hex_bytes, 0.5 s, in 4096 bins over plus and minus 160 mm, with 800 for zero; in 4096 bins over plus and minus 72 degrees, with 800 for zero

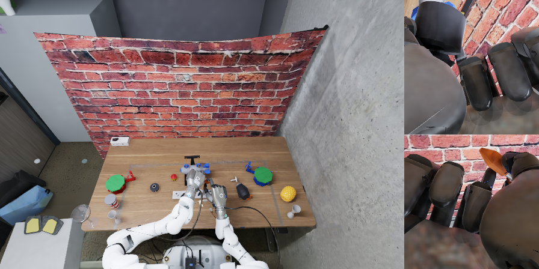R 15 1111 580, -40 38 83, -43 72 -54, 12, tips -60 -152 226, -59 -173 226, -30 -140 134, -6 -137 140, 10 -146 127. L -36 1071 584, -22 82 53, 16 -51 85, 53, tips -65 140 220, -65 207 220, -28 154 120, -7 157 116, 12 162 110. Camera 1339, -1 76 65, 100 1 0

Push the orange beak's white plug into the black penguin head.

8277FA804800800800FFF80080080080080080080080080080080080080080080080B8137FC800800800E87800800800800800800800800800800800800800800800
